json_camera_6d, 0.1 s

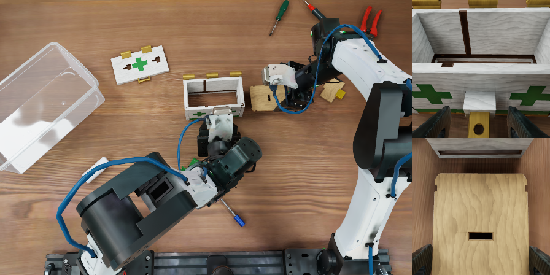R 188 -111 825, -50 28 82, -5 -95 30, 74. L 23 -42 796, -10 -73 68, 100 -8 5, 44. Camera 786, 0 -31 -95
{"right": {"position": [0.188, -0.111, 0.825], "rotation": [-0.864, -0.113, -0.490, -0.046, -0.953, 0.299], "gripper": 0.074}, "left": {"position": [0.023, -0.042, 0.796], "rotation": [-0.018, -0.682, -0.731, 0.995, -0.082, 0.053], "gripper": 0.044}}

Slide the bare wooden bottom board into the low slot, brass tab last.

{"right": {"position": [0.174, -0.109, 0.834], "rotation": [-0.867, -0.085, -0.492, -0.080, -0.949, 0.306], "gripper": 0.033}, "left": {"position": [0.025, -0.033, 0.780], "rotation": [-0.034, -0.675, -0.737, 0.996, -0.088, 0.034], "gripper": 0.044}}
